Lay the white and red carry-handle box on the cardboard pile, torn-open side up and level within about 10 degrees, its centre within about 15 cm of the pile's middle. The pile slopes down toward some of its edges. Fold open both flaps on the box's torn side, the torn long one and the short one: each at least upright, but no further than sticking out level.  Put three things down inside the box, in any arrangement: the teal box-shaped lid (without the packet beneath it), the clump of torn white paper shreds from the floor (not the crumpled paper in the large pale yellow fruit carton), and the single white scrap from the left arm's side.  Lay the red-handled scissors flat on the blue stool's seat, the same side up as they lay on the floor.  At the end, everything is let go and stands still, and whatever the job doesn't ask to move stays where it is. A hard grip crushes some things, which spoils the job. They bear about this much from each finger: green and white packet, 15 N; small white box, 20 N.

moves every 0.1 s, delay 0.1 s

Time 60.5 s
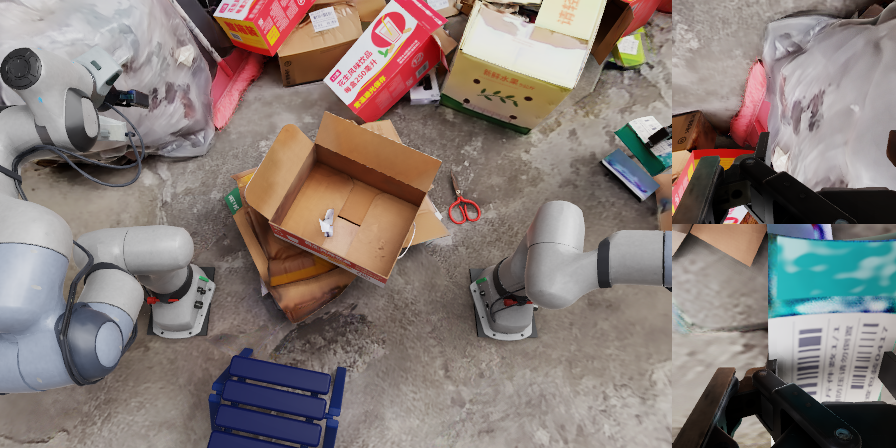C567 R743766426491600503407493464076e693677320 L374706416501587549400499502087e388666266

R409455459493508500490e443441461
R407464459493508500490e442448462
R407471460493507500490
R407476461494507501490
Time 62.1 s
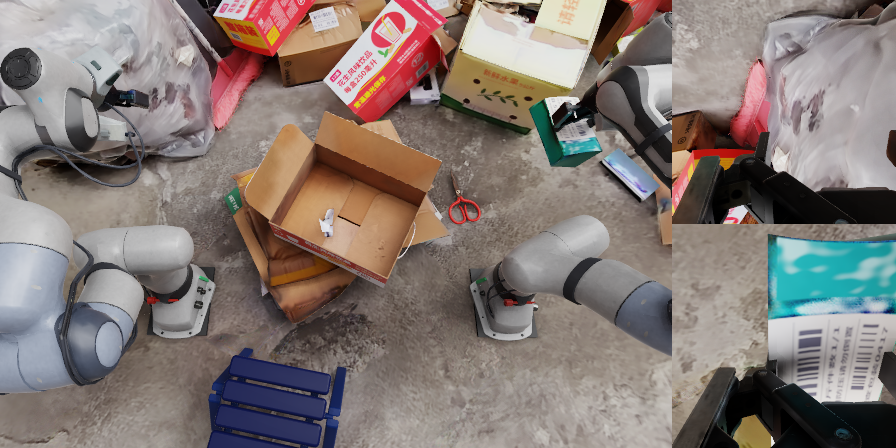C567 R644717404495600506400495492076e659660281 L374706416501587549400499502087e388666266

R408493462494508505490
R408493461493508505490
R408492461493508505490
R408492461492508505490
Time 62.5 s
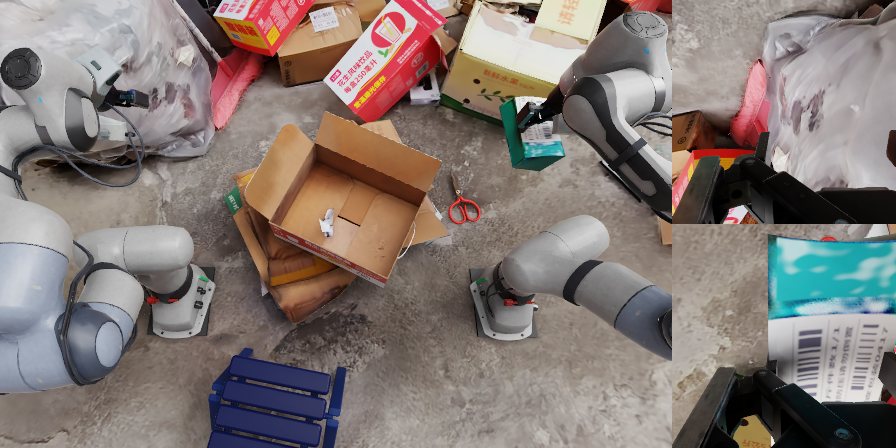C567 R619709397494599509400494501076e656661277 L374706416501587549400499502087e388666266

R409491461492508504490
R410489461492508504490
R411489462491508503490e482480516
R411491463490509503490e476475520
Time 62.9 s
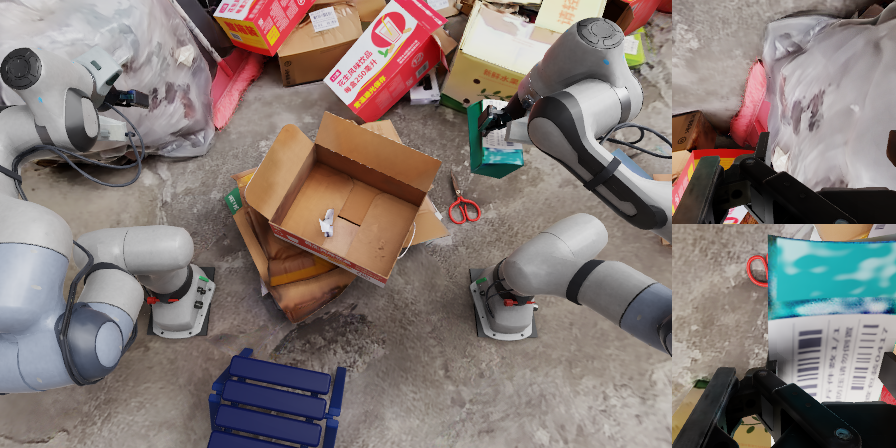C567 R593703388493599513401491511076e654660277 L374706416501587549400499502087e388666266

R411497464489509502490
R410502465488509501490
R409511464488509501490
R408518463488510501490
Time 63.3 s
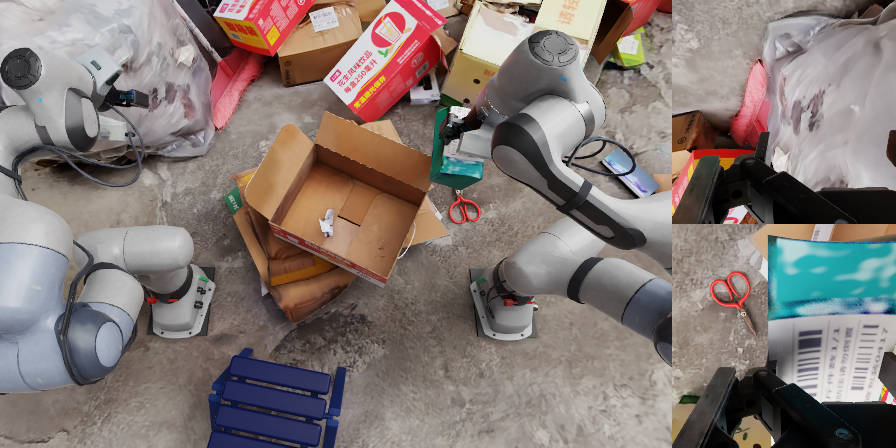C567 R569697378492599515403489520076e649658278 L374706416501587549400499502087e388666266

R412531460488510502490
R416541458488510502490
R424555457488509501490
R431565458488510501490
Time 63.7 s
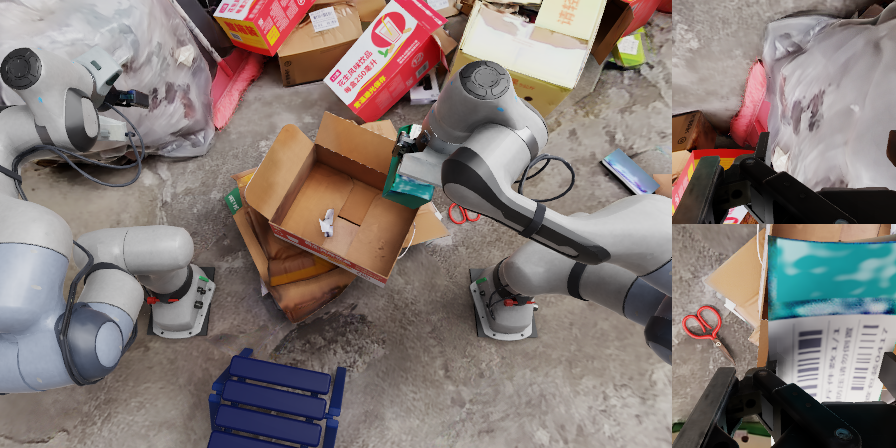C567 R544702367492598516406487530076e642653282 L374706416501587549400499502087e388666266

R444578463488509501490
R456590469488510501490
R475599480488509500490e473485521
R489603487488509500490e472486522
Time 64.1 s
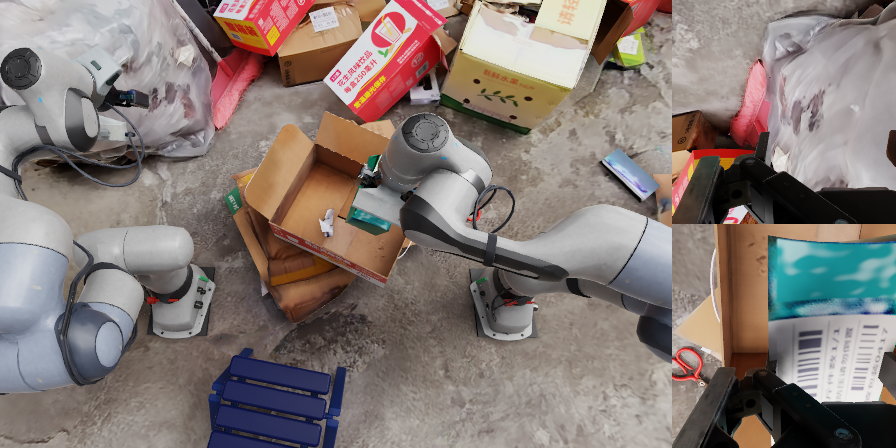C567 R526719357492598517408486537076e635650285 L374706416501587549400499502087e388666266

R499592493489508500490
R503579497490507500490
R504562496490506500490
R503551495489505500490
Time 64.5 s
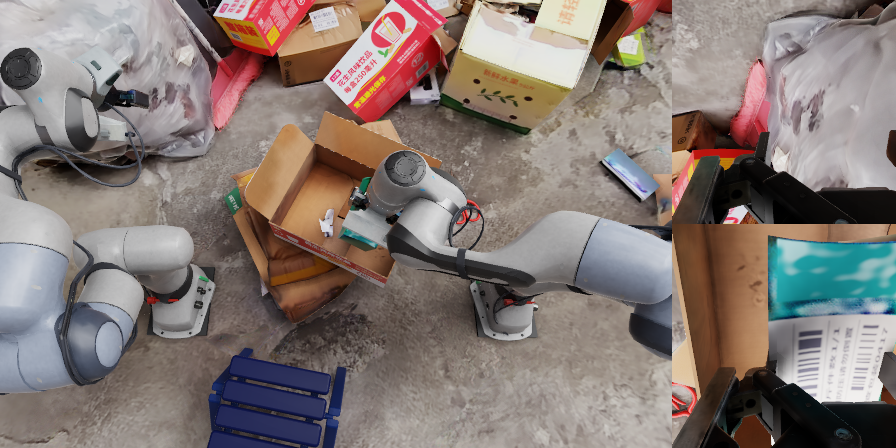C567 R524742356492598517410486541076e630648287 L374706416501587549400499502087e388666266

R503537494489504500490
R503528493489504500490
R503521493490504500490
R503518493490504499490
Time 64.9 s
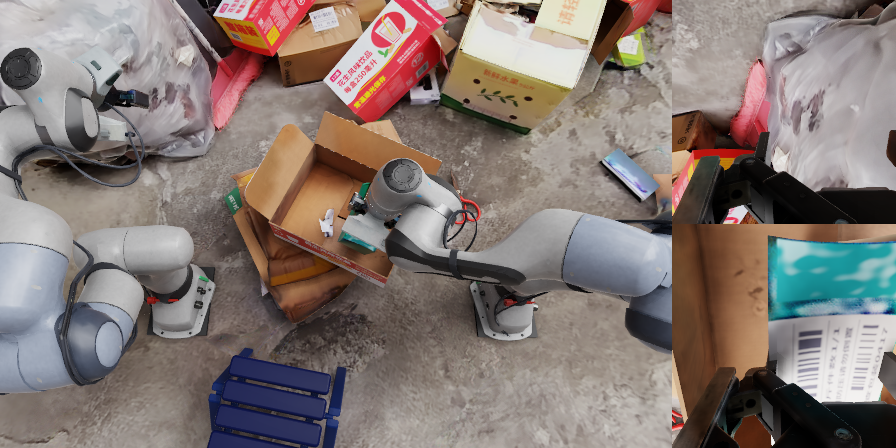C567 R524748356492598516410486542076e628647289 L374706416501587549400499502087e388666266

R504518493490504499490
R504518493490504499490
R504516494491503499490
R503512496494502499490
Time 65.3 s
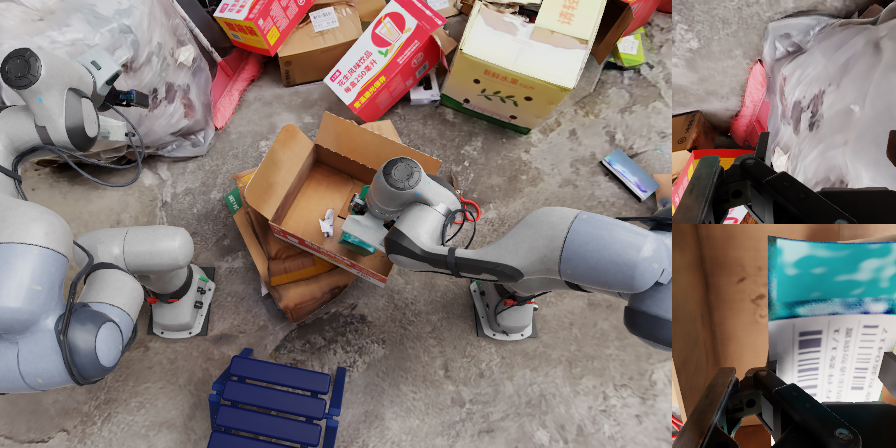C567 R524751355492599512411488545076e627646291 L374706416501587549400499502087e388666266

R501506498496501500490
hold
R499497500
R499496501
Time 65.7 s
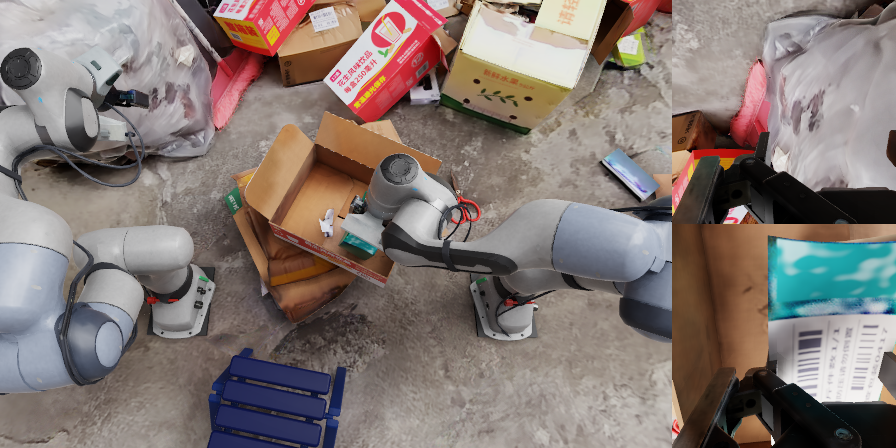C567 R525754355493600507412491547075e625645293 L374706416501587549400499502087e388666266

R499496500
R499496500
R499496499
R500497499
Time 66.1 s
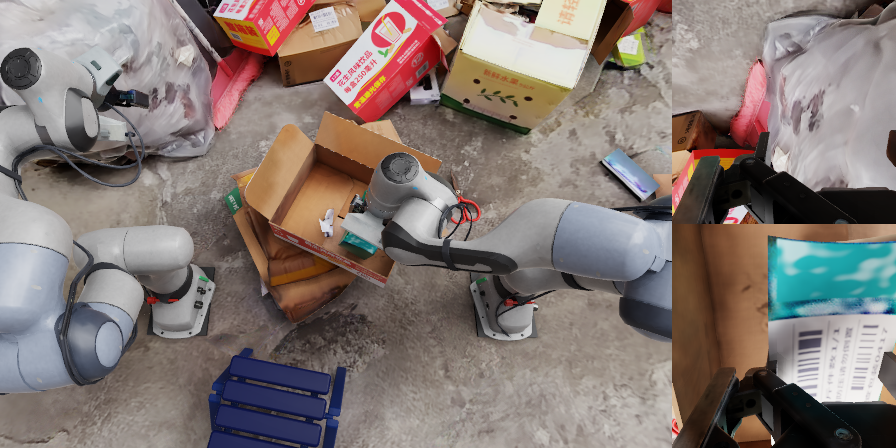C567 R525754355493600507412491547075e625645294 L374706416501587549400499502087e388666266

R501498499
R501498499
R502499500
R502499500
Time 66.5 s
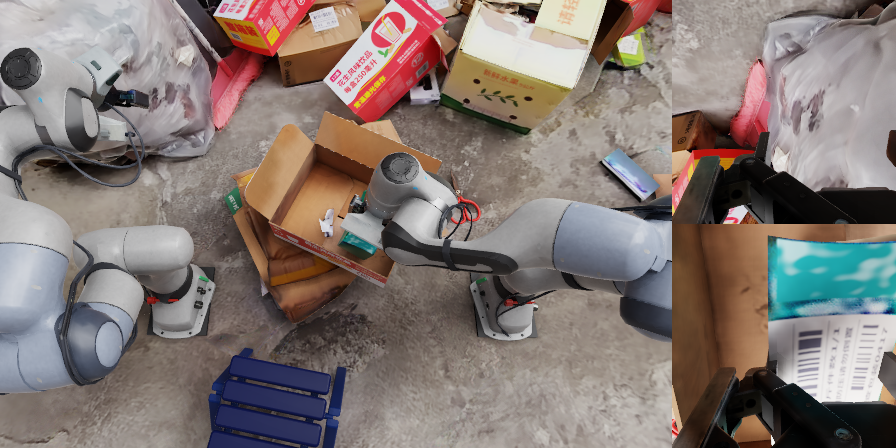C567 R524753354493599507412490546075e625645294 L374706416501587549400499502087e388666266

R502499501
R502499501
R502500501
R502500501
R503501500
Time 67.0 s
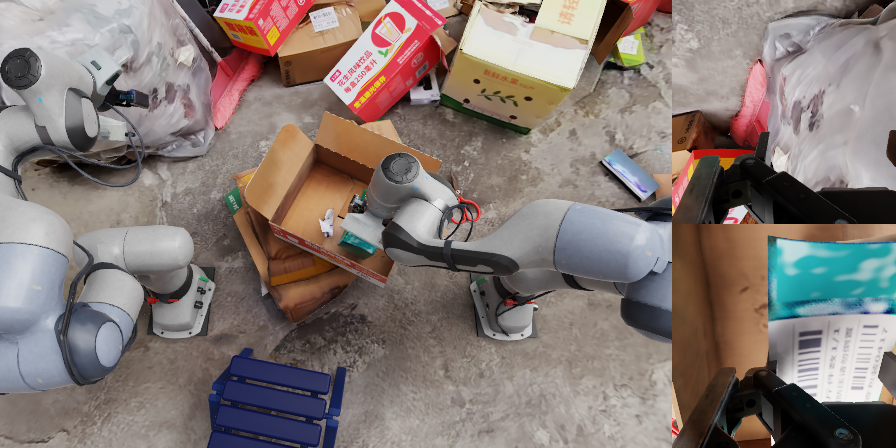C567 R524753355492599508412490546075e626645293 L374706416501587549400499502087e388666266

R503502500
R502502500
hold
hold
hold
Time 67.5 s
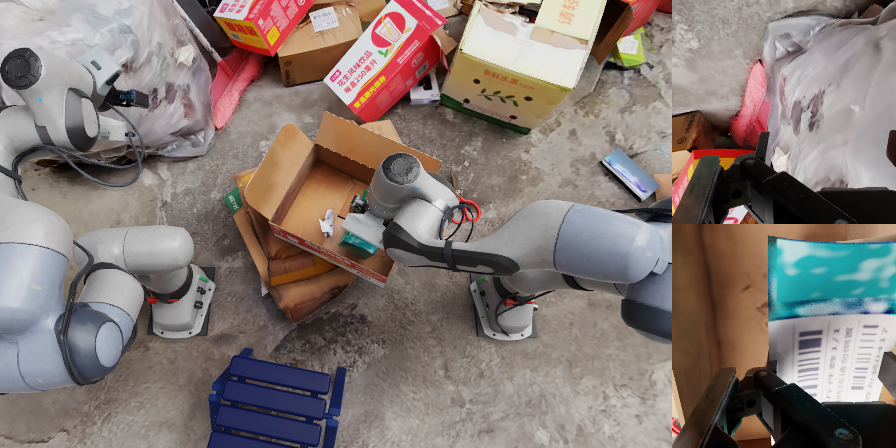C567 R525753355493599508412490547075e626645293 L374706416501587549400499502087e388666266

hold
R500499500500500500514
R500498500500500500512
R500485500500500500512
R500472500500500500508
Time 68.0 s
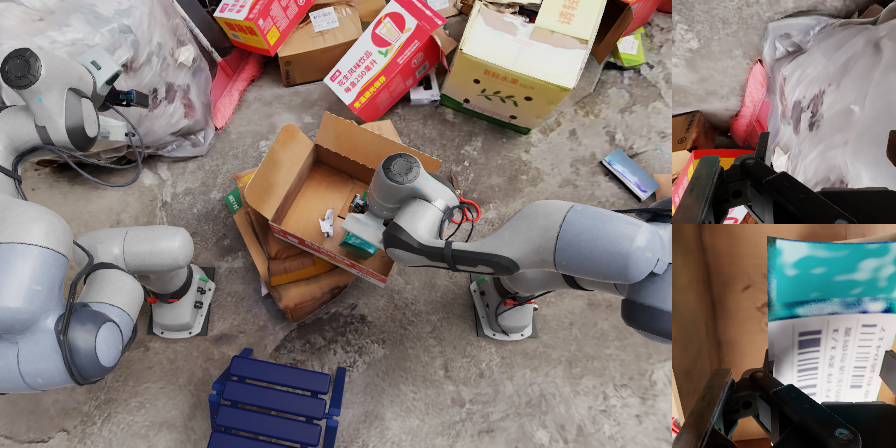C567 R525753355492599508412490547083e626645292 L374706416501587549400499502087e388666266

R500452500500498499500
R499437499499497500500
R503424503498494500500
R508417508498492499500
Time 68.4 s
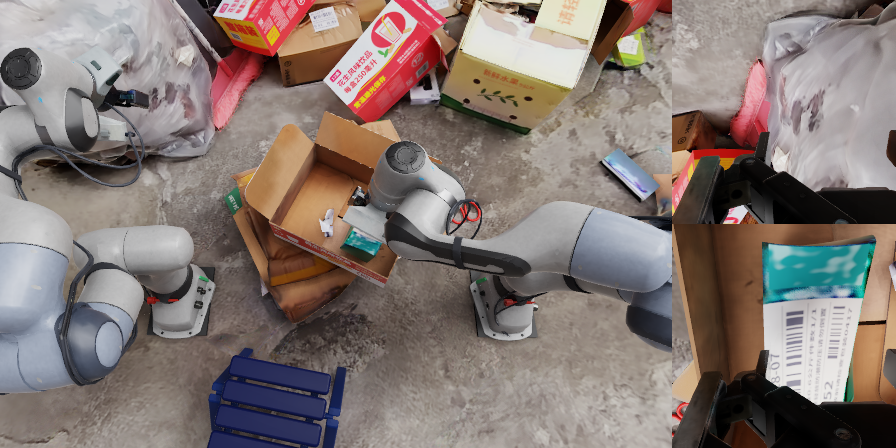C567 R525741354492599507412489546087e630647289 L374706416501587549400499502087e388666266

R527426522497490499500
R543436537497489498500
R559455550497488497500
R568468557497487496500
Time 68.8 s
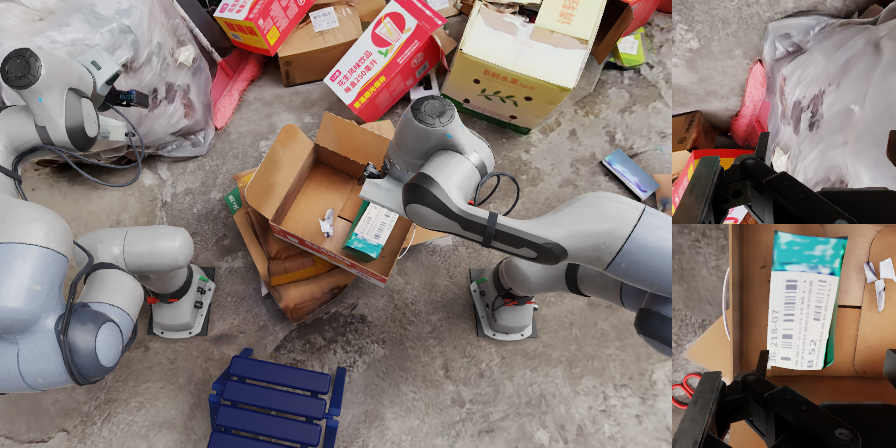C567 R532718358488599501408489537087e636649286 L374706416501587549400499502087e388666266

R572481559496486495460
R574489560496484495460
R575498560496483494460
R577505560495482494474
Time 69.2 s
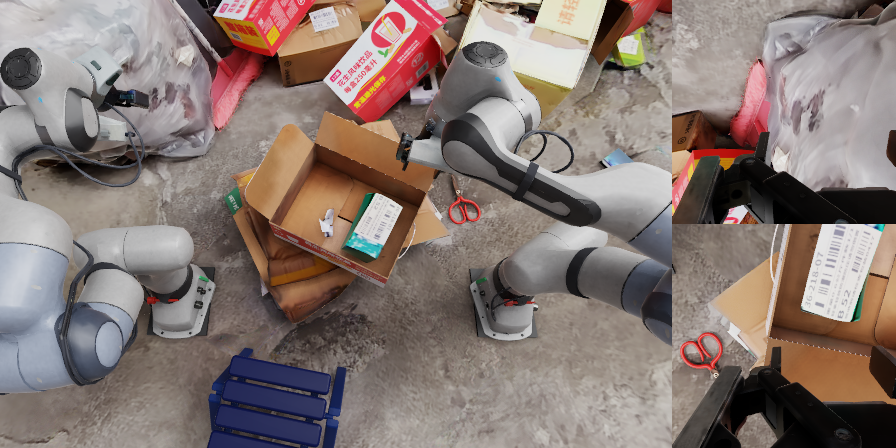C567 R552711373488599494403490522063e641649288 L374706416501587549400499502087e388666266

R578518557495483493489
R577529555495484492500
R576542551495486491500
R575550547494487491500
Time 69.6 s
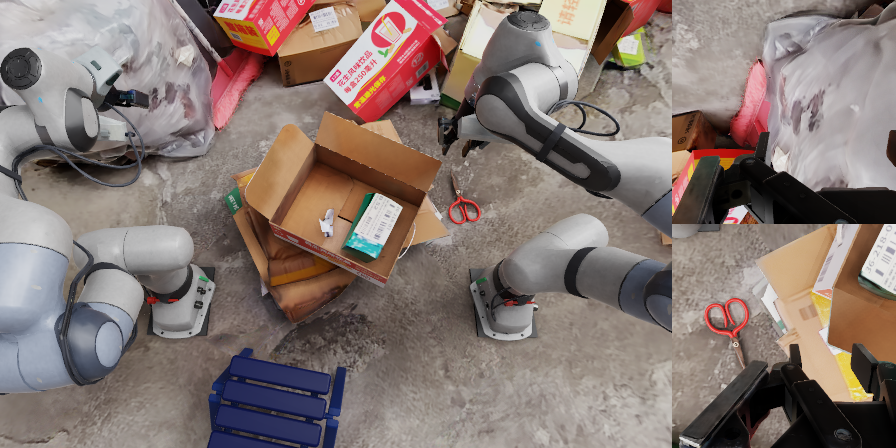C567 R574713386490599488401490504045e642648291 L374706416501587549400499502087e388666266

R568562542495488491500
R562571539496489492500
R549582532497491492500
R540589526498492491500e474483541
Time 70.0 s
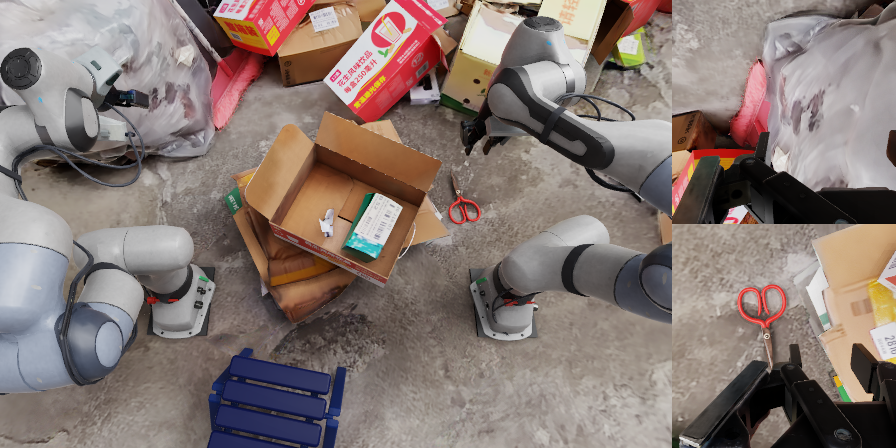C567 R592729395493598482401492491045e641645297 L374706416501587549400499502087e388666266

R529594519498494491500
R522597515498494491500
R517595512498495492500
R515592510498495492500
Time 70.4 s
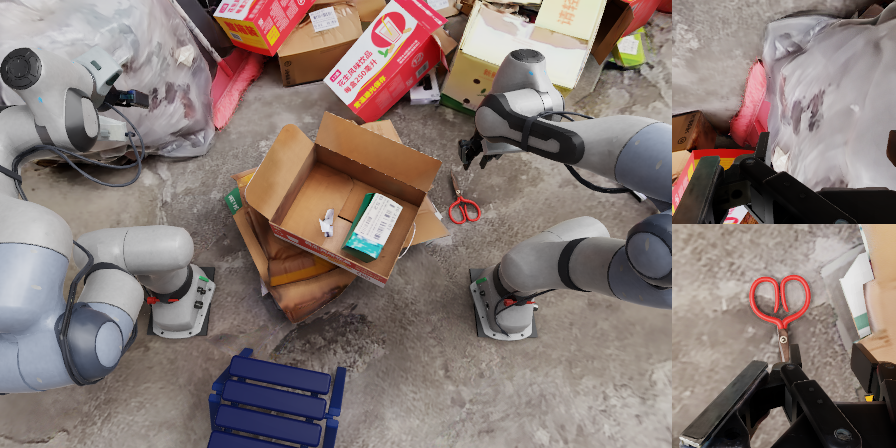C567 R597754398496598481401493486045e636642306 L374706416501587549400499502087e388666266

R514575510498495492500
R514560509498496493500
R512538509498497494500
R510522509499497495500
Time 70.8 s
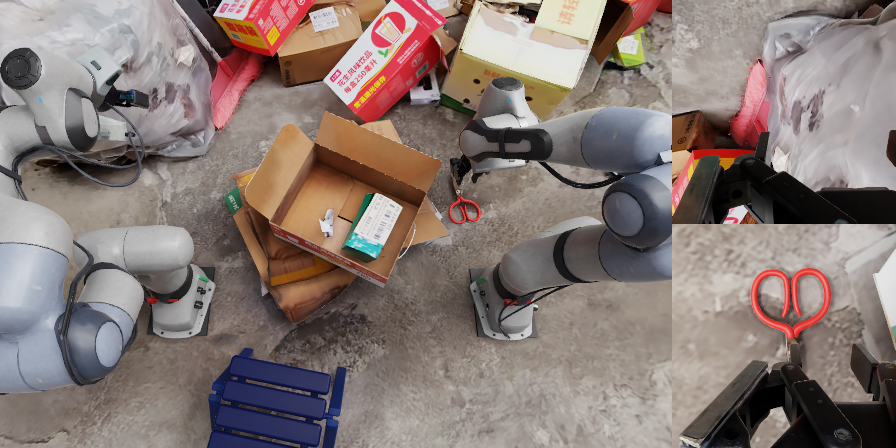C567 R599775398499598479402496483045e630639320 L374706416501587549400499502087e388666266

R509512509500498496500
R509507509500498496500
R508506509500498496500
R509506509500498496500
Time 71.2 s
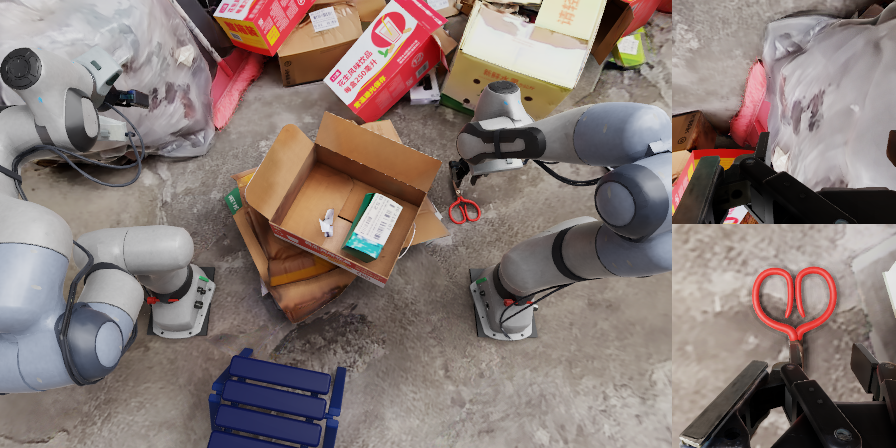C567 R599777398500598479402496483045e628639323 L374706416501587549400499502087e388666266

R508506508500498496500
R506506507500499497500
R504505505
R502503503
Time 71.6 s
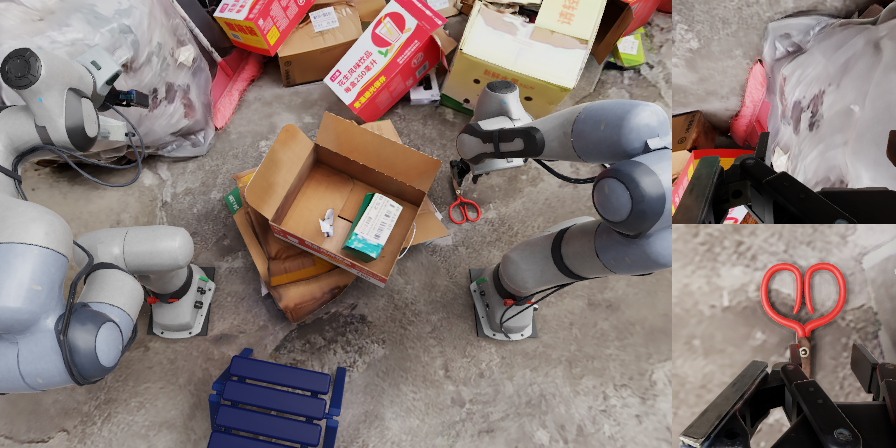C567 R601778400503598479402499480045e628639325 L374706416501587549400499502087e388666266

hold
hold
R500498499
R500498499
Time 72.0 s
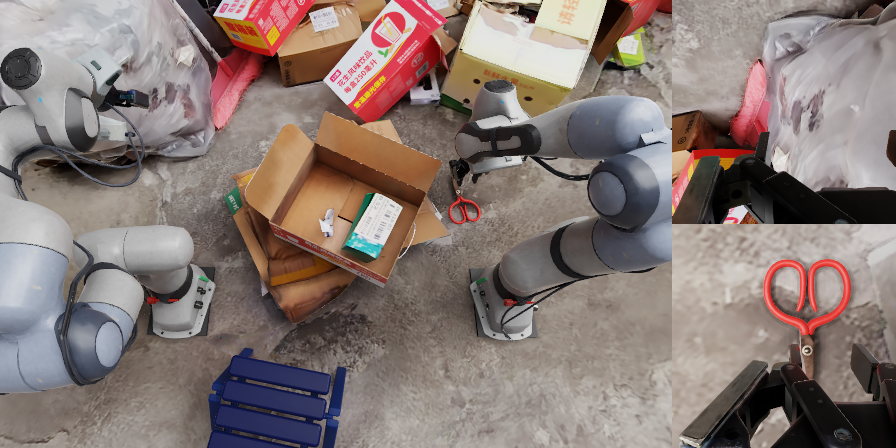C567 R601779400504598478402499480045e627639327 L374706416501587549400499502087e388666266

R501498498
R500498498
R500498498
R500498498
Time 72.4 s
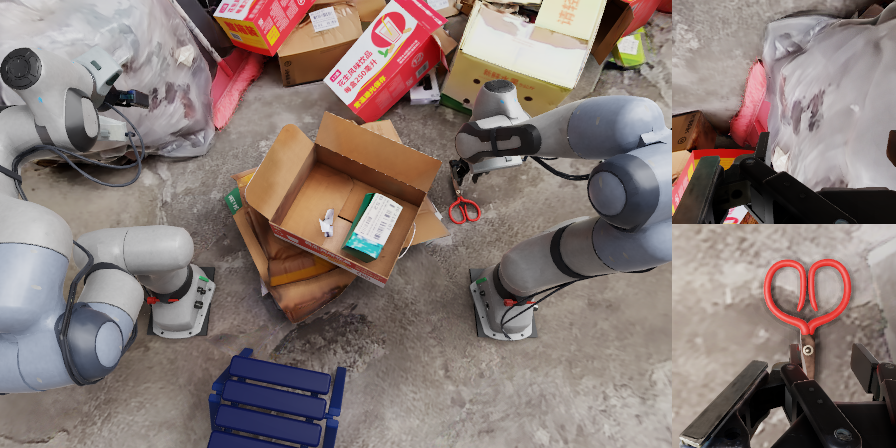C567 R601779401504598479402500481045e627639327 L374706416501587549400499502087e388666266

R500498498
R500498498
R500509498501500500493
R501520498502500501493
R501535498504500501493
R503549497504499501500
R503553497503499500500
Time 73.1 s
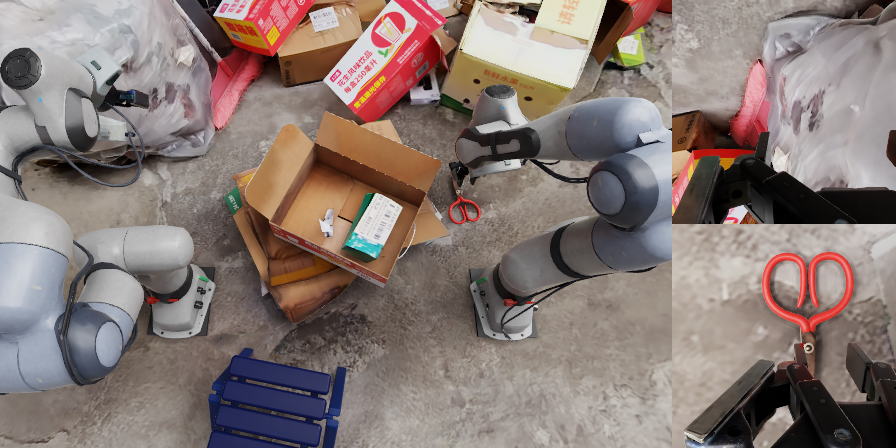C567 R601783401502598483402499481037e626639329 L374706416501587549400499502087e388666266

R503553497502499500500
R502543499
R501533500
R499525500
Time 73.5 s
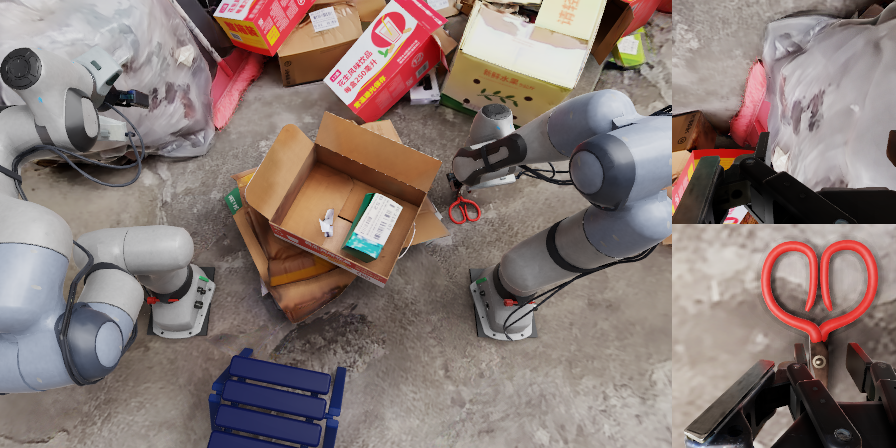C567 R602795400503599487402500481037e622640338 L374706416501587549400499502087e388666266

R498521500
R497515500
R496512500
R496510500
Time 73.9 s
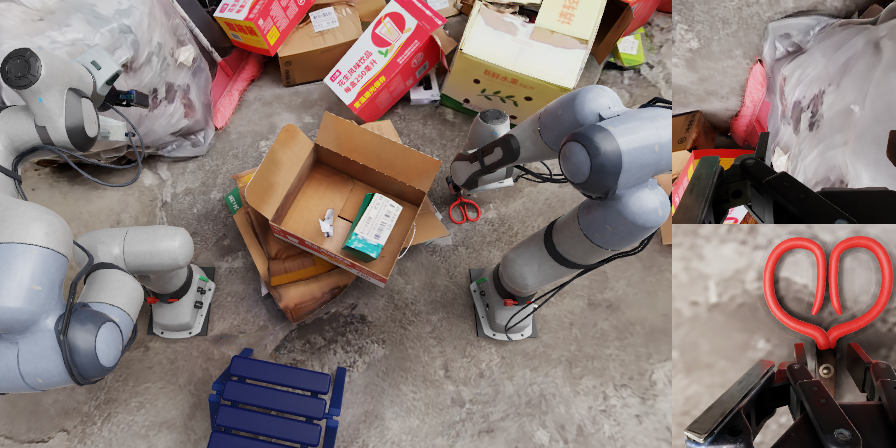C567 R603799400504599487402501481037e620641342 L374706416501587549400499502087e388666266

R496508501
R496508501
R496508501
R496508501
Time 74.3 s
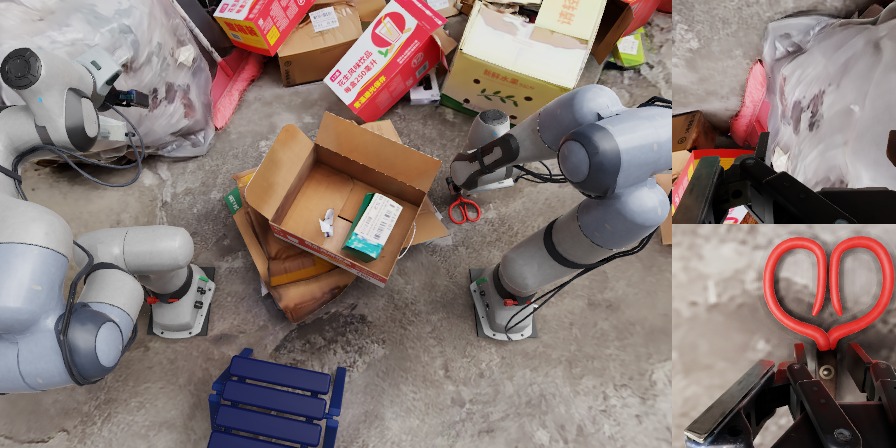C567 R603800400503599487402501480037e619641343 L374706416501587549400499502087e388666266

R496506501
R497504501
R499502501
R500499500
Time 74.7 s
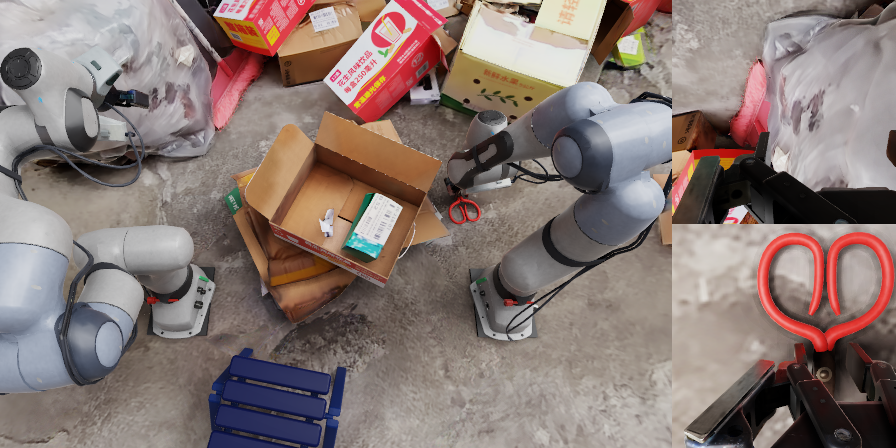C567 R602802400503599485402500480037e618642346 L374706416501587549400499502087e388666266

R501498499
R501497499
R501497499
R501497499
R501497499
R501497499
R501497499
R501497499
R501497499500500500462
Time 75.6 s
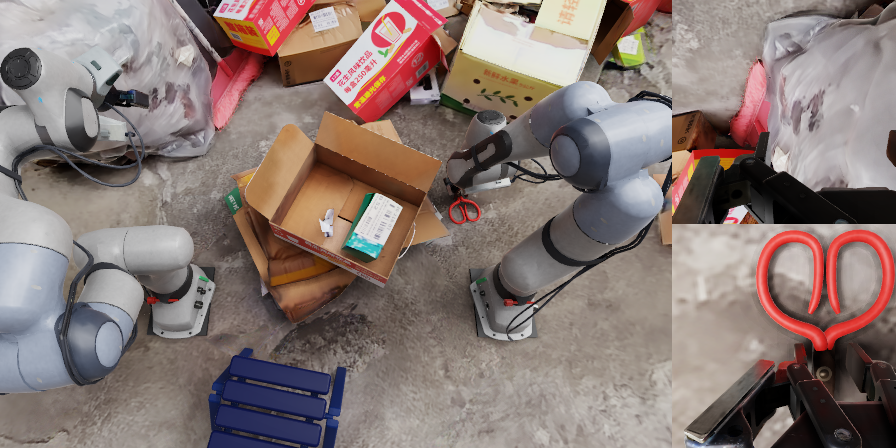C567 R602802400503599485402500480037e617642347 L374706416501587549400499502087e388666266

R500498499500500500462
R500498499500500500463
R500498499500500500479
R500499499500500500482
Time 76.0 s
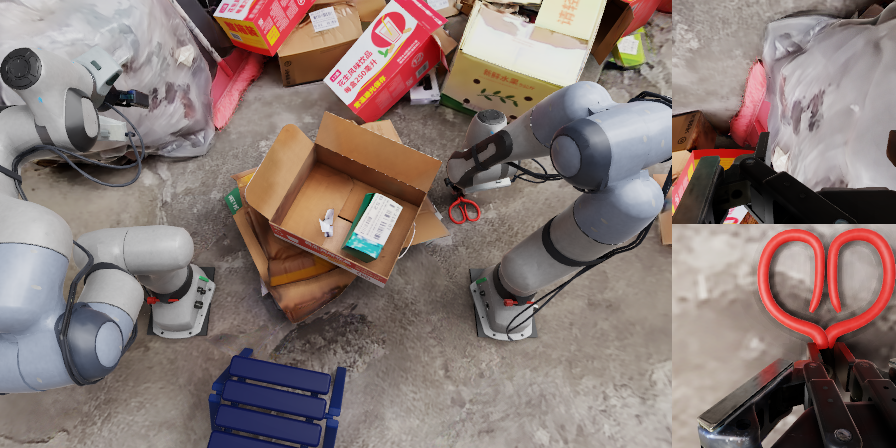C567 R602802401503599486402500480018e618642346 L374706416501587549400499502087e388666266

R500499499500500500482
R500485499500500500482
R500471499
R501441500
R502417501
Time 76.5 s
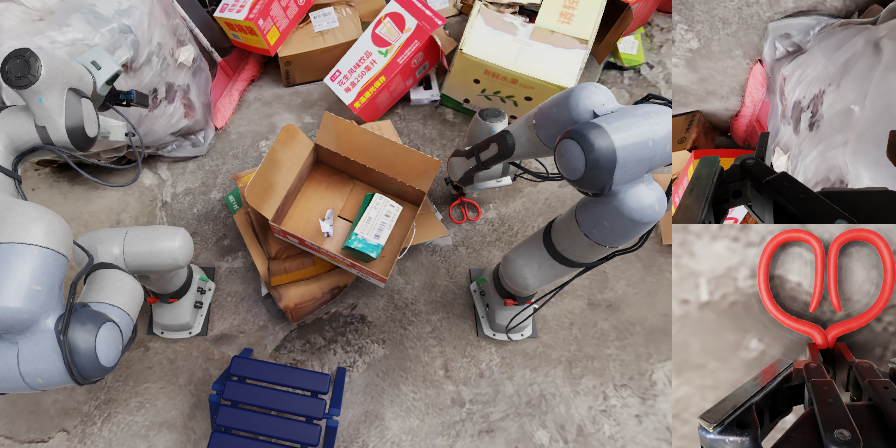C567 R601799400502599484402499480018e620641341 L374706416501587549400499502087e388666266

R503397503
R505387505503501499490
R507385504504501498490
R507387504504501497490
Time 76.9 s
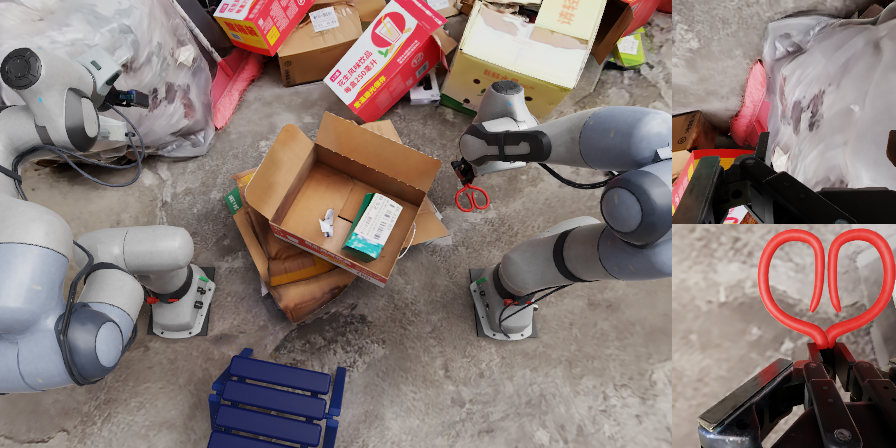C567 R600771399499598482402496479018e631640318 L374706416501587549400499502087e388666266

R502392500503502495490
R497395497503502494490
R485401487503502494490
R474406479502502495490
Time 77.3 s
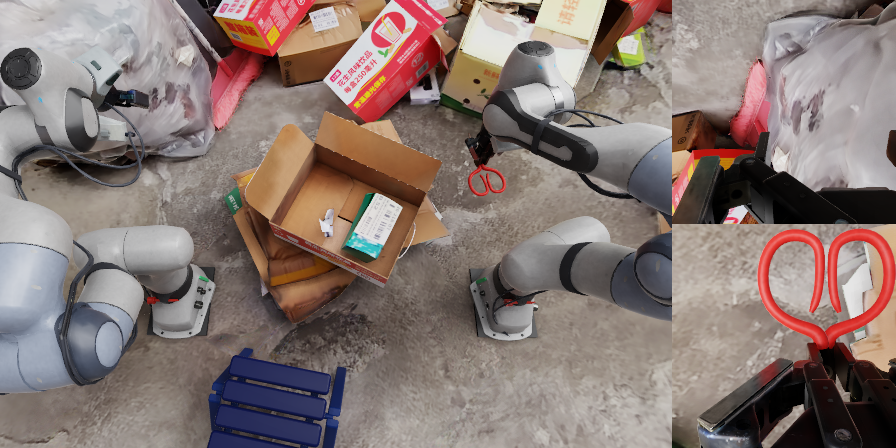C567 R599739396499599484402495478018e640645297 L374706416501587549400499502087e388666266

R456421464502502496490
R442434453501503497490
R432452443501503497490
R428464437501503498490
